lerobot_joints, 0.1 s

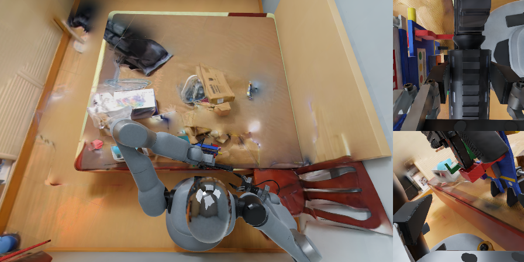R joints -122 39 36 96 58 24 -67, 149 -212 227, 42 90 -12, 76 -42 -50, 98. L joints -73 -74 102 -136 -103 25 1, 220 -22 343, -2 -30 -95, -99 13 -2, 45. Camera 68 44 1454, 32 2 -95, 8 -100 1
{"right_j1.pos": -122.0, "right_j2.pos": 38.9, "right_j3.pos": 35.9, "right_j4.pos": 96.1, "right_j5.pos": 58.1, "right_j6.pos": 23.9, "right_j7.pos": -66.6, "right_grip.pos": 100, "left_j1.pos": -72.9, "left_j2.pos": -74.5, "left_j3.pos": 102.2, "left_j4.pos": -135.5, "left_j5.pos": -103.5, "left_j6.pos": 25.1, "left_j7.pos": 0.9, "left_grip.pos": 45}

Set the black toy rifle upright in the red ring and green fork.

{"right_j1.pos": -122.0, "right_j2.pos": 38.9, "right_j3.pos": 35.9, "right_j4.pos": 96.1, "right_j5.pos": 58.1, "right_j6.pos": 23.9, "right_j7.pos": -66.6, "right_grip.pos": 100, "left_j1.pos": -72.1, "left_j2.pos": -74.8, "left_j3.pos": 102.7, "left_j4.pos": -135.5, "left_j5.pos": -103.1, "left_j6.pos": 24.6, "left_j7.pos": 0.1, "left_grip.pos": 0}
